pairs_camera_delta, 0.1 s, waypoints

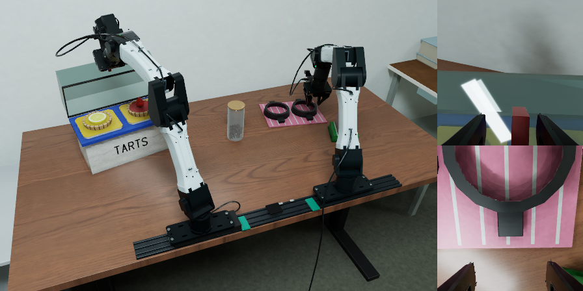R 400 -180 1597, -3 68 73, 99 -10 12, 48. L -383 -283 1294, -44 3 90, 85 -32 42, 38. Camera 922, 0 -79 -61

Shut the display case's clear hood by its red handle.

R: position x=+1 y=+0 z=+0 rotation rx=+0.7 ry=+0.0 rz=+0.1 grip=-1 | L: position x=-1 y=+2 z=+12 rotation rx=-0.9 ry=+0.5 rz=-1.1 grip=-32
